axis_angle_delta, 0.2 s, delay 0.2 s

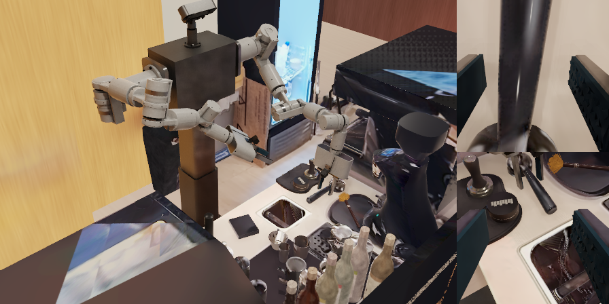R 394 37 232, 41 71 -57, 87 -50 0, 48. L 525 270 25, 0 -17 -99, -100 -3 0, 48. Base. Camera 1412 -1075 1282, -61 55 -56, 67 75 0

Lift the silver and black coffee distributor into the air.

right position: 0.0 0.0 0.0; rotation: -0.04 -0.05 1.00 0.1; gripper: 4.8
left position: -1.0 -0.3 4.2; rotation: 0.28 -0.77 0.57 0.5; gripper: 4.8
base: 0.0 0.0 0.0
